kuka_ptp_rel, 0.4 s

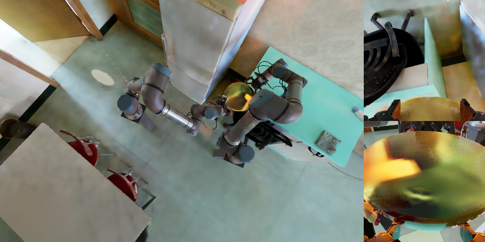R joints 79 -61 90 -76 -75 16, 477 -336 101, -60 37 -71, 53 85 0, 87. L joints 2 -56 103 -166 -55 -45, 315 -236 99, 59 -37 -72, 53 85 0, 88. Camera -171 -55 1366, 18 8 -98, 39 -92 0

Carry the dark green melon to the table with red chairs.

R: PTP_REL {A1 1.30, A2 -1.67, A3 3.04, A4 -1.03, A5 0.41, A6 0.38}
R: GRIP(87.6)
L: PTP_REL {A1 -2.05, A2 -1.74, A3 3.09, A4 0.26, A5 1.24, A6 -2.86}
